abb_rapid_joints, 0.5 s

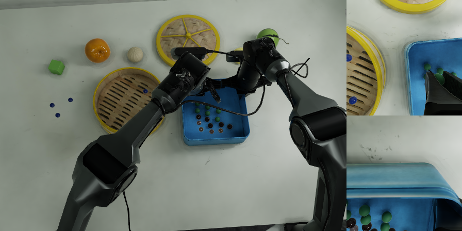R joints 13 131 -101 1 70 14, 423 -196 26, -8 0 -100, -2 -100 1, 3. L joints -42 132 -123 7 71 -37, 411 -38 108, 25 -10 -96, -12 -99 7, 15. Camera 56 34 855, 35 -1 -94, -7 -100 -1
T_ROB_R: MoveAbsJ [12.8,131.1,-101.4,1.0,69.7,13.9], vmax, fine, tool0;
T_ROB_R: g_MoveTo 2.8;
T_ROB_L: MoveAbsJ [-41.7,131.5,-123.5,7.0,70.7,-36.8], vmax, fine, tool0;
T_ROB_L: g_MoveTo 15.1;

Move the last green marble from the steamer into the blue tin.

T_ROB_R: g_MoveTo 0.0;
T_ROB_L: MoveAbsJ [-49.8,141.9,-131.4,12.7,65.9,-53.6], vmax, fine, tool0;
T_ROB_L: g_MoveTo 8.9;
